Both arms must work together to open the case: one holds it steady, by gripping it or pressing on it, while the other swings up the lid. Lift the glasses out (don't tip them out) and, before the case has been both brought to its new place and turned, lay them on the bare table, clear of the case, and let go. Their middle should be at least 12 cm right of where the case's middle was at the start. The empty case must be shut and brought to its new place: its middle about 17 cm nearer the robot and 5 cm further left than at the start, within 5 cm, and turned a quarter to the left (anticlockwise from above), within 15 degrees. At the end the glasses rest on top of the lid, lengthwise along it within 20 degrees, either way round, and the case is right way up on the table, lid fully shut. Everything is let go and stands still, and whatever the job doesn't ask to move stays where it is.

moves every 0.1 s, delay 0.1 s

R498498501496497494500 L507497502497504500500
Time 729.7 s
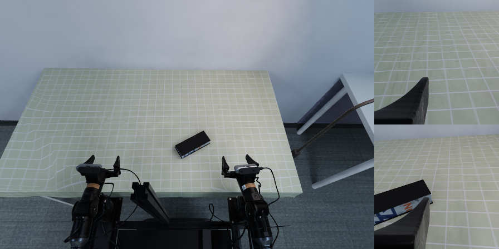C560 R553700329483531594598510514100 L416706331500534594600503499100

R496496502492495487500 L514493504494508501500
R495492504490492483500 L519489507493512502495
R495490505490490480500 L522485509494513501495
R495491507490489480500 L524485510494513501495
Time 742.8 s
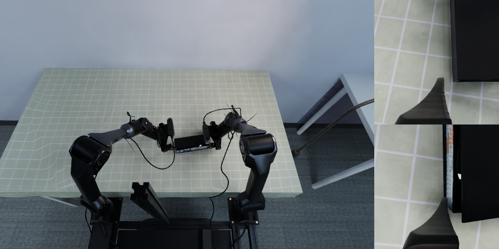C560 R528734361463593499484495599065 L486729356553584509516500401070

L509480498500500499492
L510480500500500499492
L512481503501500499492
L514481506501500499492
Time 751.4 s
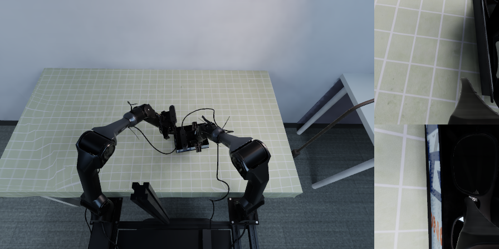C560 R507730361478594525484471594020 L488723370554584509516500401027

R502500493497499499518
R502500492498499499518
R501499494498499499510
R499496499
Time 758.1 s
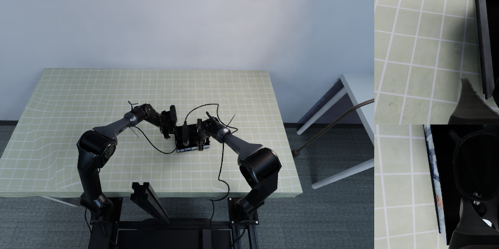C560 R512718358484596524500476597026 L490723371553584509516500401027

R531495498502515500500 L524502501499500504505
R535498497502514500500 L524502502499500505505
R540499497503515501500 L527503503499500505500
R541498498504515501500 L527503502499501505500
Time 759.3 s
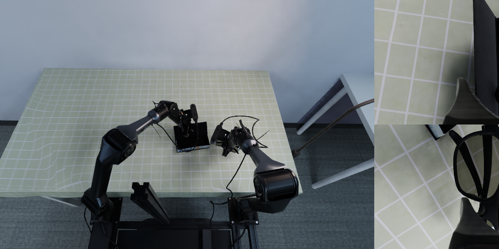C560 R550721352499596527547477585026 L508726373543590506516499401030

R520514502505515501500 L502484495
R515518504504517500500 L502483492502501500492
R512523504503519499500 L502484488501501501495
R508522504503515500500 L501486484501501503492
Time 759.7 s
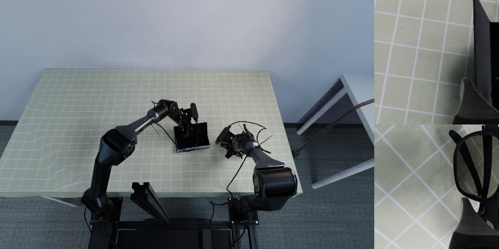C560 R557728352505596528563476574026 L508722372543590507516500401022

R503517505503507500500 L501488481501501503494
R499509505504501500500 L501490478501500504493
R498504505504500500500 L501492477501500505500
R497501504503500500519 L502498469501500505521
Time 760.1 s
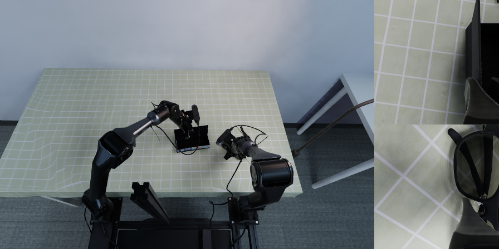C560 R559734352508596528570475567026 L508719367540591507516501401013

R498500503502499500519 L504503462501500505523
R498500502501499501511 L504502471502500503512
R498498503502499501506 L504507474503500504521
R498496503502499500506 L502513474503499504520
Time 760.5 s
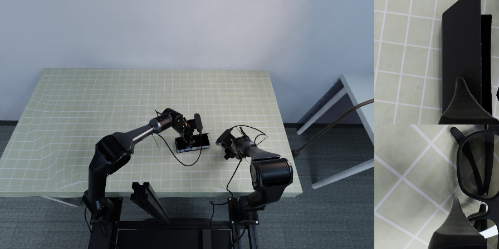C560 R559734352508596528569474567045 L509721357534594507515502401040

R502483498500499502500 L501516477503499505530
R506469494497498503500 L500517482503500504521
R507464493496496503500 L499514488503500504510
R503474497498497503500 L498513490503500503517
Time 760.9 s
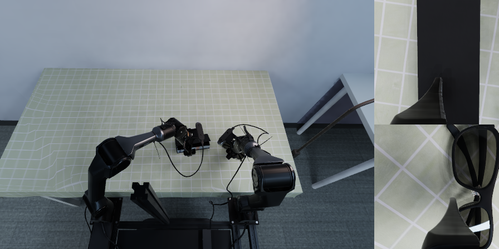C560 R560731351507596527569476568049 L508726350529595508515504401074

R500485500 L498515490503500504517
R499492503 L498502497502500503508
R499493504 L498490504
R499493505 L497484508
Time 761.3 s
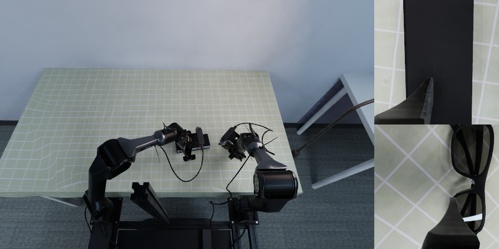C560 R561726349504597523567480571049 L507730347525596510515507401091

R499493505 L497485512
R500494504 L496488514
R500496503 L496491514
R500498501 L497493512
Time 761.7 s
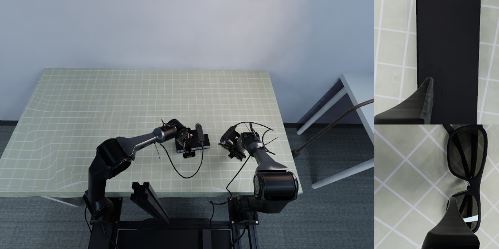C560 R561725350504597525568479571049 L507727350525596510516506401091

L498495510
L498496509
L498497509
L499497507
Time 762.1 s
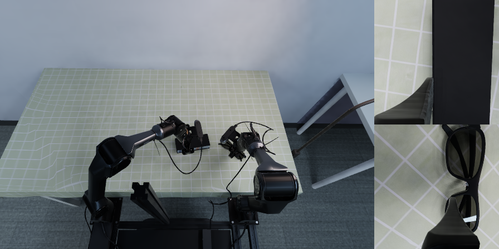C560 R561724350504597525568479570049 L505726353525596511516507402091

L500498504
L500498502
L501498501
L501498501
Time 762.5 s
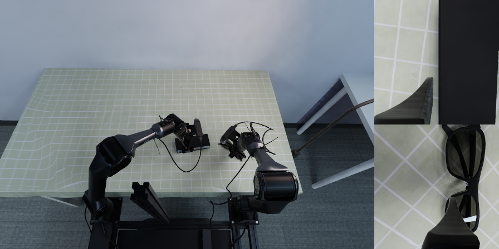C560 R561724350504597525568479570049 L505726355525596511516507402091

L501498501
hold
hold
hold
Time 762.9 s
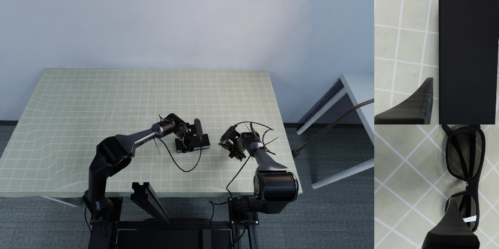C560 R561724350504597525568479570049 L505725355525596511515507401091

hold
L501512507
L501524515
L502532513500500499494
L501533510501499499494
L502521505502499498488
